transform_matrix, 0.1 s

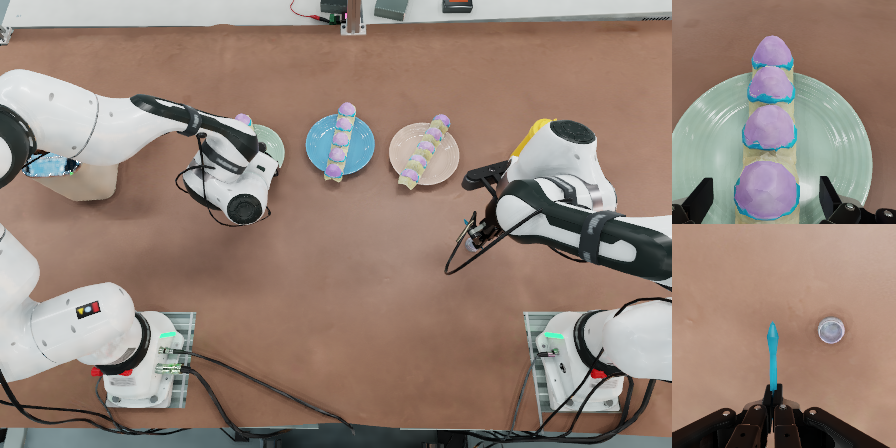R 210 -276 151, -24 15 -96, 35 -91 -23, 4. L 464 289 36, 64 17 -75, 25 -97 -1, 88. Camera -42 33 1046, 32 2 -95, 0 -100 -2
right matrix: 0.906 0.349 -0.238 0.210 0.389 -0.910 0.146 -0.276 -0.166 -0.225 -0.960 0.151; gripper: 0.004
left matrix: 0.722 0.252 0.644 0.464 0.184 -0.968 0.172 0.289 0.667 -0.005 -0.745 0.036; gripper: 0.088

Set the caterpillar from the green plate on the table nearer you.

right matrix: 0.907 0.349 -0.237 0.209 0.388 -0.910 0.146 -0.276 -0.165 -0.225 -0.960 0.151; gripper: 0.000
left matrix: 0.718 0.251 0.649 0.464 0.186 -0.968 0.169 0.288 0.670 -0.001 -0.742 0.038
